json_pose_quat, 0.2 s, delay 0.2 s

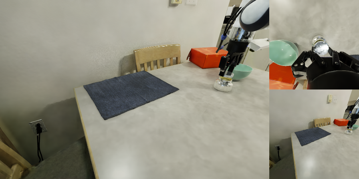R 577 -73 87, 2 0 -100, 2 100 0, 63. Camera 259 627 360, 76 -40 -51, -48 -88 -1
{"arm": {"position": [0.577, -0.073, 0.087], "rotation": [0.012, 0.009, 1.000, 0.001], "gripper": 0.063}}

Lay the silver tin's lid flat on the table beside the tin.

{"arm": {"position": [0.563, -0.075, 0.092], "rotation": [-0.001, 0.000, 1.000, 0.001], "gripper": 0.023}}
